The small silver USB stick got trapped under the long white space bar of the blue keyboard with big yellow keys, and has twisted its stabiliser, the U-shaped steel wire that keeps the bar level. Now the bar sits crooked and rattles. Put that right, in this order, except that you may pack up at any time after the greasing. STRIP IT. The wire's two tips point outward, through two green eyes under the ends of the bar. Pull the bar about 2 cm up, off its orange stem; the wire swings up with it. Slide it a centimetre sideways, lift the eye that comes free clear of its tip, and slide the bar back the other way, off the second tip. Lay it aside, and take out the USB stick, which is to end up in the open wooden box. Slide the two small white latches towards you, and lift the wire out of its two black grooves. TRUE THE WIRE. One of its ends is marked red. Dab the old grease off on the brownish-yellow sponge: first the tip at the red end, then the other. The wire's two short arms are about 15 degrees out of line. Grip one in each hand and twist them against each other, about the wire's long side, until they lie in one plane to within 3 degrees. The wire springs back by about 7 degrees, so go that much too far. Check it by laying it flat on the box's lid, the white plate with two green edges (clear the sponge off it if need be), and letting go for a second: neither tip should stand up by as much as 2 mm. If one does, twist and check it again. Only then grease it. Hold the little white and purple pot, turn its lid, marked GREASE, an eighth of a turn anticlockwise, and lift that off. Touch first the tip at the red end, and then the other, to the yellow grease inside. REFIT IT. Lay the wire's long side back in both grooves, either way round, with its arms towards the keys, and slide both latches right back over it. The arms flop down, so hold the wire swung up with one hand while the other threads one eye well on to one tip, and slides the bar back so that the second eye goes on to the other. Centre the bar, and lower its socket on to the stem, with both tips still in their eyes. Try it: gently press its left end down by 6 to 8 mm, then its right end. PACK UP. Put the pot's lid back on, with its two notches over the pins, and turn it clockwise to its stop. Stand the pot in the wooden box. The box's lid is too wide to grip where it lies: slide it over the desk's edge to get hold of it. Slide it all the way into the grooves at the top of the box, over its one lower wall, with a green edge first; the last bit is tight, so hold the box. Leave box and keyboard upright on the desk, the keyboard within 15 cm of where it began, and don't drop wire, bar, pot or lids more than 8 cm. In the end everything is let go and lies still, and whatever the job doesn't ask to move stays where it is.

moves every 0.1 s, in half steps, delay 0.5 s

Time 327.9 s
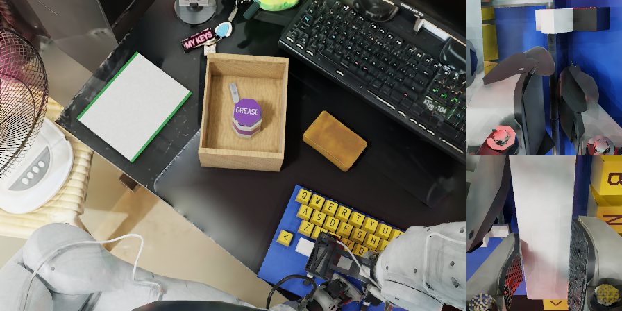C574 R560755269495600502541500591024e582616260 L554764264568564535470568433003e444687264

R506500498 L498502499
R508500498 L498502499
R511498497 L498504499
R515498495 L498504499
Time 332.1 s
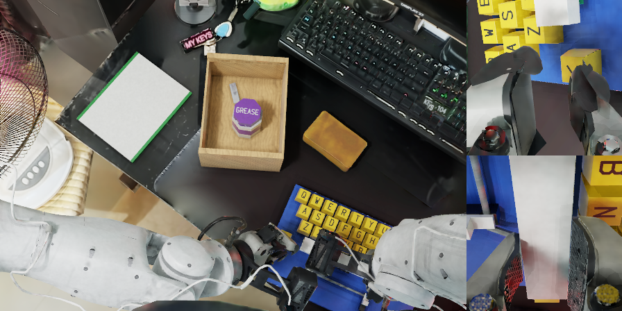C574 R563757269501600500541500591024e581617262 L522748285565572525461559429014e411666277

R498510499 L460488568497502503500
R498510499 L461488572499502502506
R498508499 L461490572499504502506
R498508499 L459492571499502502500
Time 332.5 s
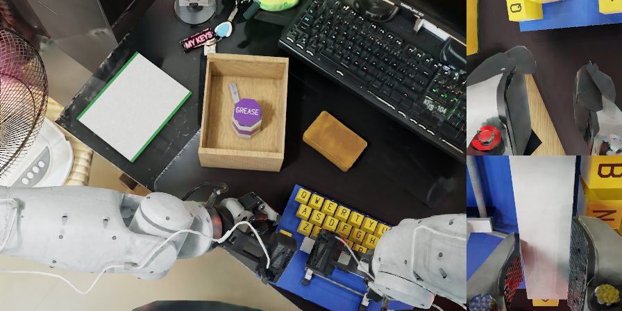C574 R563758270501600500542500591024e581618262 L515744294564574520458556429019e405660278

R498506499498500501514 L459492573499502502500e491490498
R498504499498500501511 L459492571499504502500
R500502500500500500508 L461492570498502501500
R494486500 L458492569499502502506
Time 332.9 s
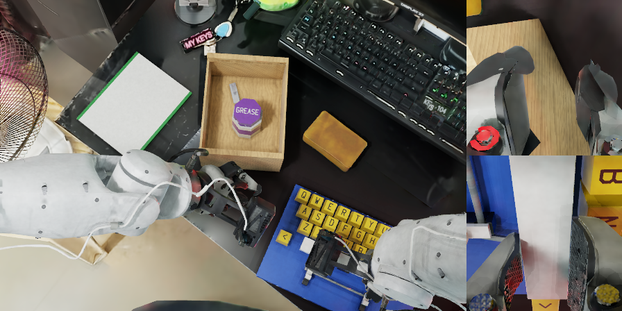C574 R563759270501600500542500591024e580619262 L506744307563577515454552428024e401654279

R489470503 L458494569497502503506
R485460505 L460494568497504503500
R469470514501498502493 L460500568499504504500
R451478519501498502493e494494500 L460504568497504505500
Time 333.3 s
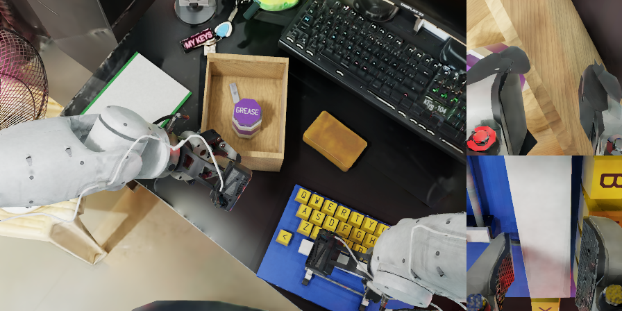C574 R563760270501600499542500591034e580619262 L497744320562578510451548427024e400652279

R454486520500498500495e494500502 L470504553
R447494524501500502488 L473518550499502504506
R437500527501500502489 L474536545497504505506
R437502525501500502493 L475540541497504505500
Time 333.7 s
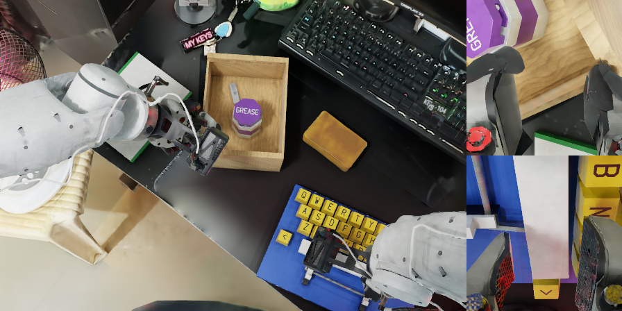C574 R560754271501600499542500591032e580615262 L488744332560580506448544427030e403650281

R446502522500500500490 L481544529497504503500
R455502518500498500491 L491546519
R460502514501498502495e492516507 L493544512499502504500
R469502509e497516505 L497534509
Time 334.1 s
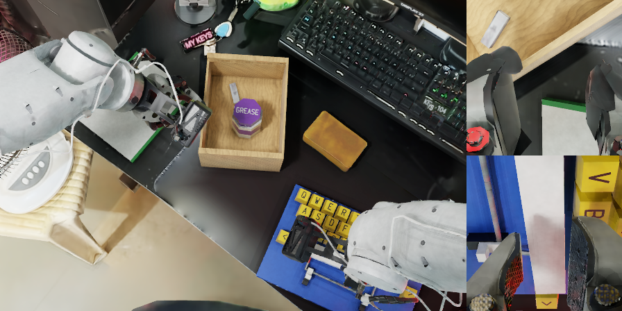C574 R551752275501600500542500591021e578615262 L483747340559581502446541427033e409651283

R473502508 L498524509499502502500
R480500508 L498522507
R483500505 L498516507
R489506503500500500495 L499508504
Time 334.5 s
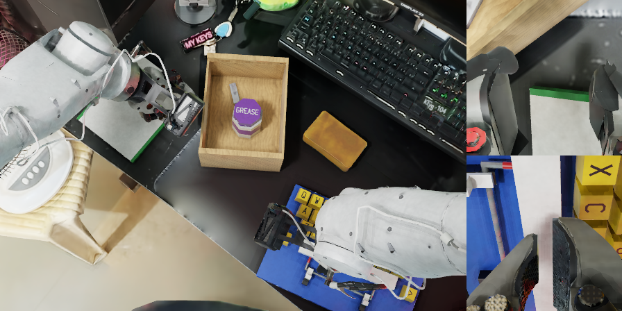C574 R541752280501600500541500591006e572618265 L479757345557582498443537427035e422659284

R492514500498500501495 Le515508495
R494516500 L505498503
R493516498 L507496502
R493510498 L506498500
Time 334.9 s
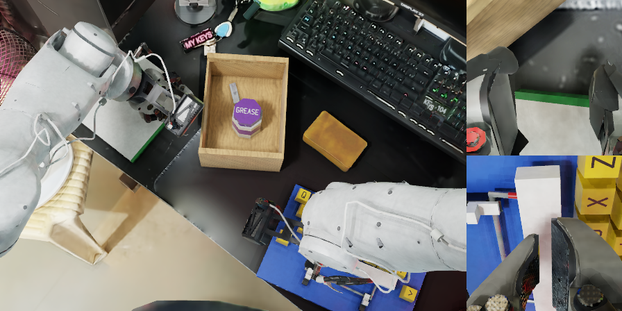C574 R537752281500600500542500591006e571620266 L478762346556583497442536427035e431664283

R495506497 L504498501
L503496503
L501498502
L502498501
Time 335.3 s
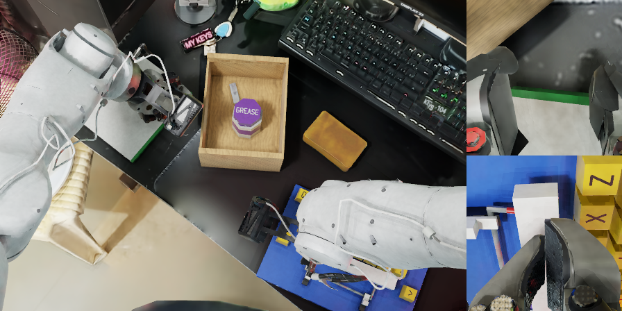C574 R536754282500600500542500591000e570622266 L478762346555583497442536427035e433666282

hold
hold
hold
hold
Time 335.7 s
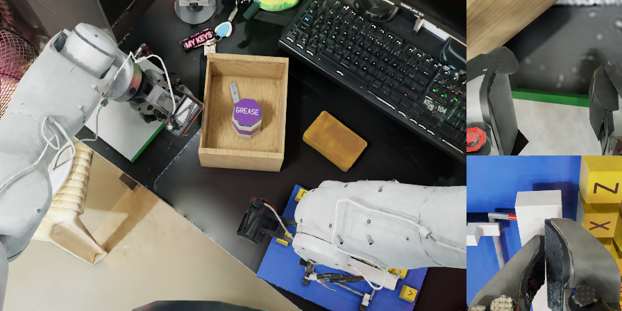C574 R536755282500600499542500591000e570623267 L478762346556583497442536427035e433666282

R498506501
R496510501
R496512501
R498512501
R500514500
R502512499
R504508499
R502504499
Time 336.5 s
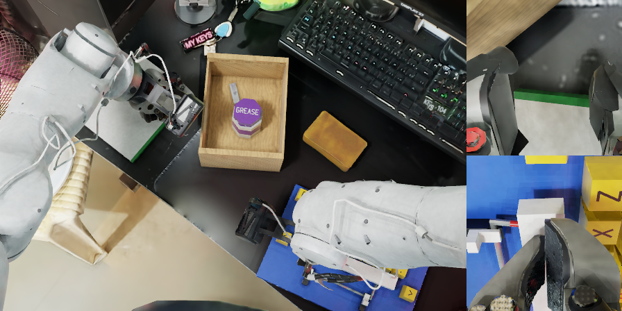C574 R535756282500600499542501591000e569624267 L479762347556583497442536427035e433666282

hold
hold
hold
R506482498
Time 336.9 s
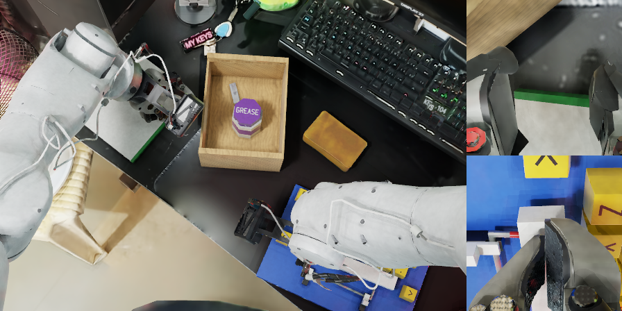C574 R534759282500600499542501591000e569626267 L479762347556583497442536427035e433666282

R509466495
R535472485
R555486475
R572496468
R546496480e542494485
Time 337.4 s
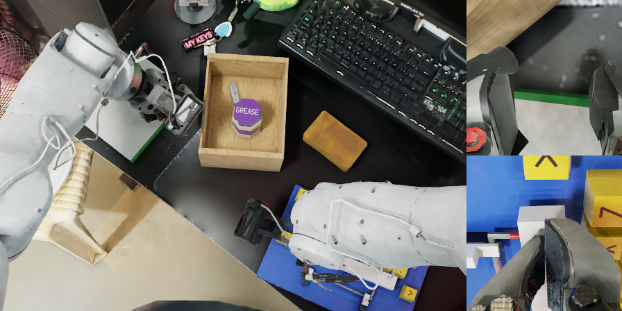C574 R535758282500600499541501591000e570625267 L479762347556583497442536427035e433666282

R546496480e545496482
R555498473
R569498465
R547498477
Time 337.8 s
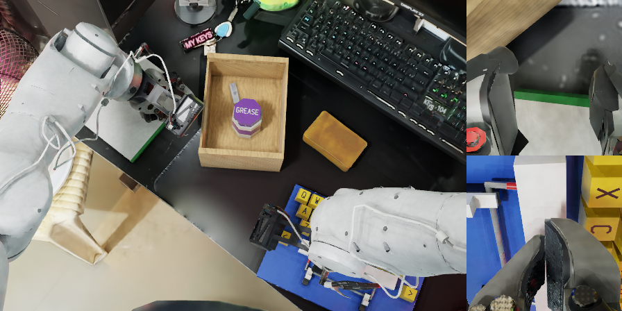C574 R542755278500600499541501591000e574621265 L479762347556583497442536427035e433666282

R544498478
R546498478
R549498475e539494476
R538498482e534496479
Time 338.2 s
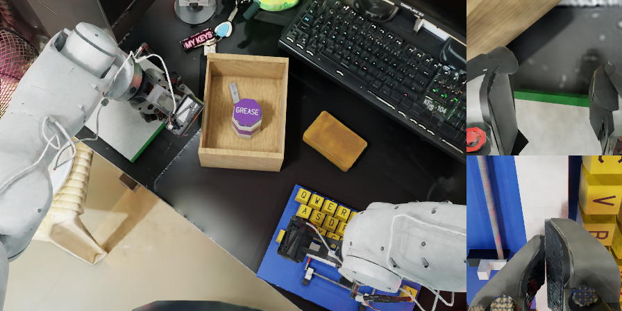C574 R553755274500600500541500591000e582619262 L479762347556583497442536427035e433666282

R531498484
R520498490
R510504493
R505510494
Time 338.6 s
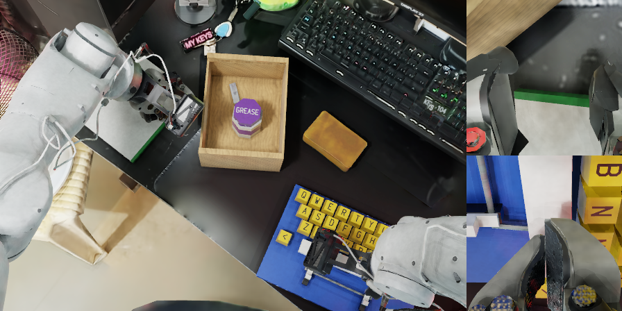C574 R564755269500600500541500591000e588617258 L479762347556583497442536427035e433666282

R505514496
R506512498
R504512499
R501514498
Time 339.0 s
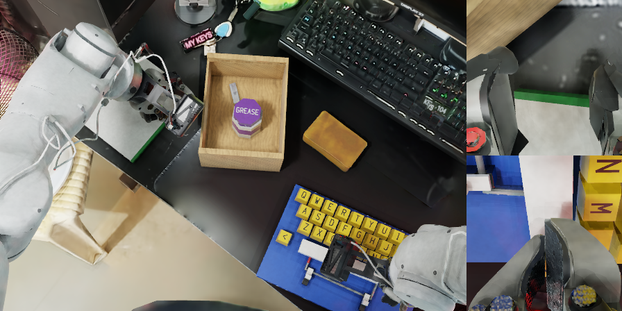C574 R568755267500600500541500591000e592617256 L479762347556583497442536427035e433666282

R501512498
R500508500
hold
hold
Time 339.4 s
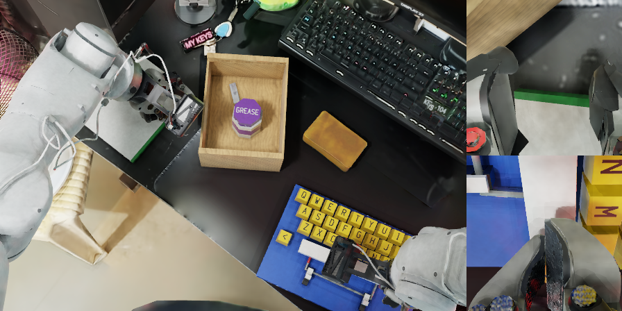C574 R569757267500600499541501591000e592619256 L479762347556583497442536427035e433666282

hold
hold
R497498497 L502500508502484501500
R496498495 L503502516505470503500
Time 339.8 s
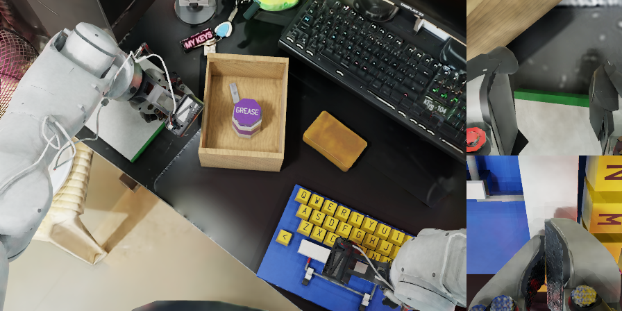C574 R569759266500600499542501591000e592621257 L479762347556583497442536427035e431665283

R494470495 L508494512504466499500
R496444501 L512494513504464499500
R491434517507502510514 L510498512504464501500
R482438530515504521509 L510500512504464501500
R477444540517504528515 L510500512504466501500
R472448546517504530508e552482443 L508500512505466503500
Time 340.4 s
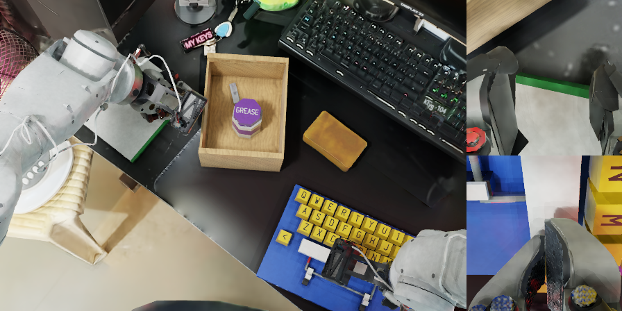C574 R568757266500600499541501591000e593618255 L478762350553584510455538419035e423663283

R484466530510504518506e537494462 L506500505504478501500
R480466529510502520511 L505502503504478499500
R470456540514502527510 L499504511504470501500
R485468532512504519507 L506502505502480501500
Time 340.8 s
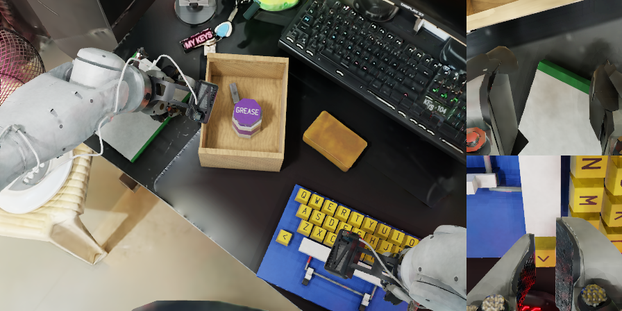C574 R564745271487599507542500591012e597611249 L479762354547584527478541412035e416663281

R485468534512504519512 L509518502500492500500
R475458541514502527510 L508532506500494500500
R485468534512502519507 L501528504
R485468534512504519511e525512472 L500518500
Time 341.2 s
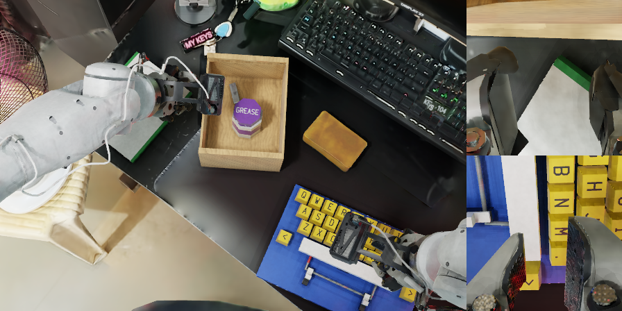C574 R560739277473595514543499590023e604609242 L480762356540583538493544411035e415665279

R474456539514504527510 L498514499
R483466532512504519507 L499512496
R483468532512502519511 L494506500
R473456542514502527510 L493502504
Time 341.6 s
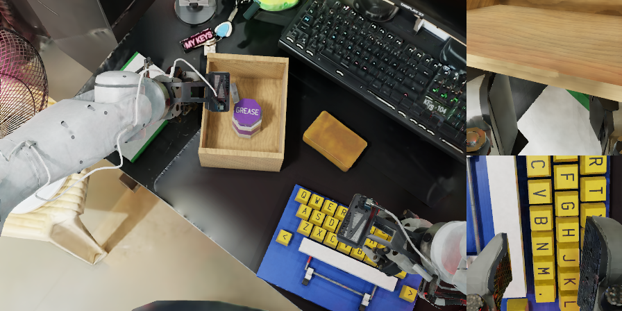C574 R555732284458588523545498589036e608609236 L481766357537583541500545411035e417668279

R484470530510502518507 L492502502
R484470530510502520511 L490502503
R474460539515502529510 L487502506
R484472530510504520507e514526490 L487502506
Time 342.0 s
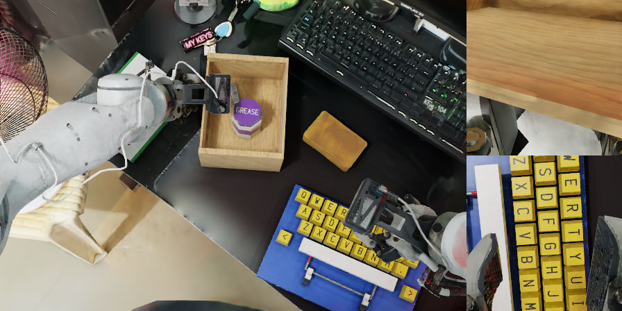C574 R551725290446578531547498588048e612612231 L481768357537583542500545411035e419669278

R483472526510504518512e512526492 L484502509
R474458537514502527510 L482502510
R481470529510502520507 L484502509
R483474528510502518511 L482502510502498501500
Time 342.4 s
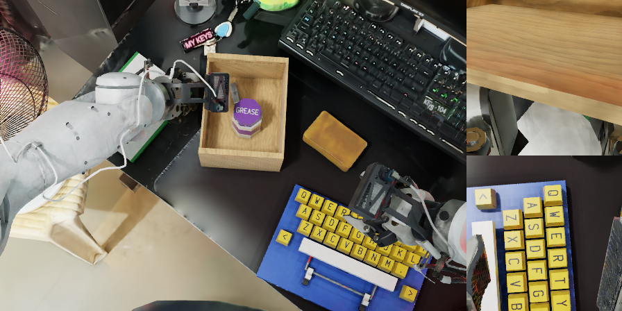C574 R546716299432562539549498587065e615616230 L480768358538583541500545411035e419669279

R474460539514502527510 L480502510e496506495
R481472529510502520507 L481504508
R483476526508502519511 L480504508
R479466534511502524510 L480502508
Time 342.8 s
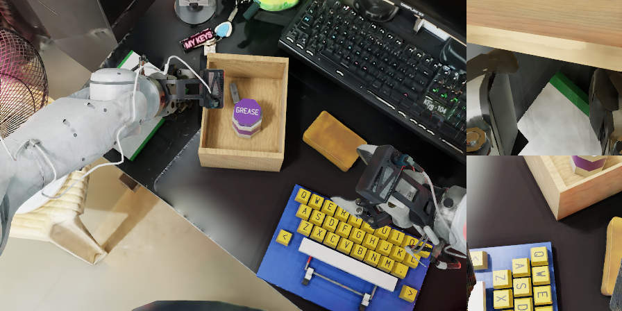C574 R542709305425549545550498586076e616620230 L478768360537583542500545411035e420669279

R481472529510502518507e499528511 L481502508501500502500
R484480522507502515512e500526508 L481502508
R485478521507502515510 L483502505
R487482519507502515507 L483502505502500501500
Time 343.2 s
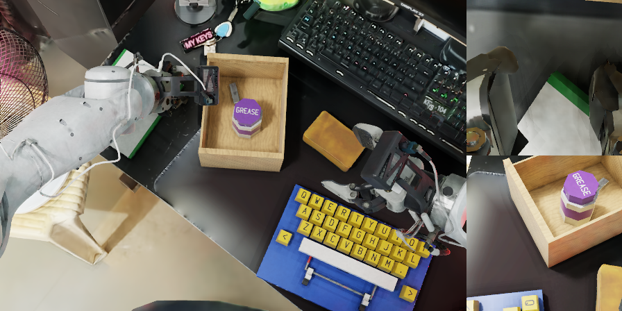C574 R537702311419533549552499586089e616624232 L476768362538582543501546411035e419670278

R489486514505500511500 L487502504
R493490512504500507500 L486504502
R493488511504500507500 L490504501
R495494506 L492502500
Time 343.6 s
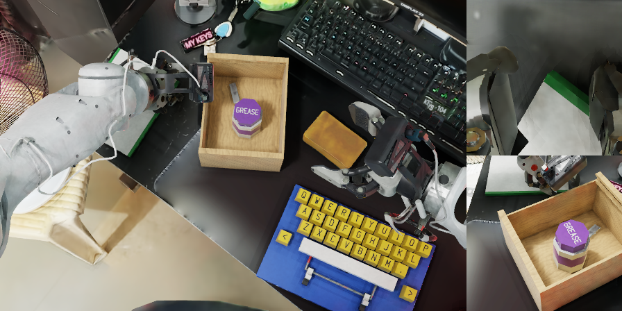C574 R534697316417520552553500585102e616628234 L474768363538582543500546411035e419670278

L488502502
L483502505
L480502508
L481502506501498504500
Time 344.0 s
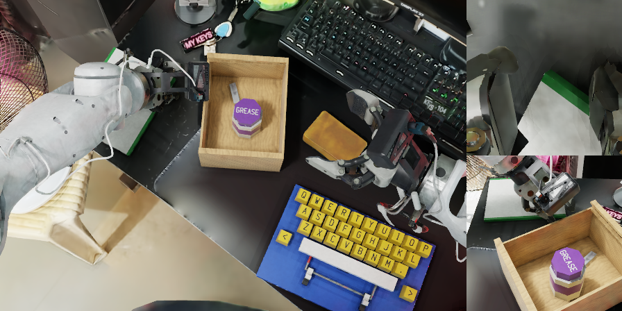C574 R532694319416511553553500585105e614631236 L472768364538581544500547412035e419670278

L490502501
L494502500
L496502499
L496502499
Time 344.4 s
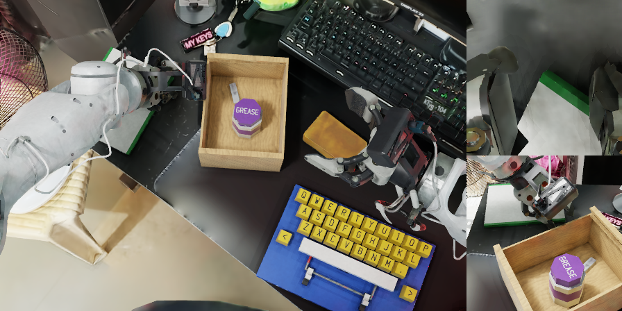C574 R532694319416511553553500585105e614631237 L471768365538581544500547412035e419670278

L498502499
hold
hold
hold
